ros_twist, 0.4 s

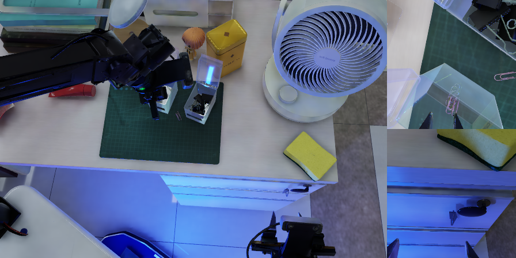R 367 -227 -13, 74 45 -50, 51 -86 -2, 53. L 441 175 65, 33 1 -94, -68 -69 -24, 17. Camera 219 -117 735, 26 23 -94, 57 -82 -5

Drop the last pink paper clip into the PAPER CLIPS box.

right_twist: {linear: {x: 0.000, y: 0.000, z: 0.000}, angular: {x: 0.00, y: 0.00, z: 0.00}}
right_gripper: {position: 0.053}
left_twist: {linear: {x: -0.032, y: -0.016, z: 0.091}, angular: {x: -0.24, y: -0.28, z: 0.55}}
left_gripper: {position: 0.016}
